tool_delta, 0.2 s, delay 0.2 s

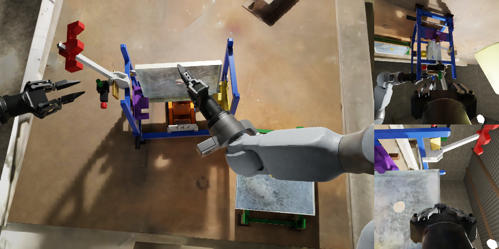R -21 845 448, -56 2 83, 0 -100 3, 2. L -273 812 373, 85 31 44, -45 -4 89, 30. Camera 1149, 0 95 32, 100 0 0

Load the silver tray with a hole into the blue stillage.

R501484500500500500498 L500500500500500500501
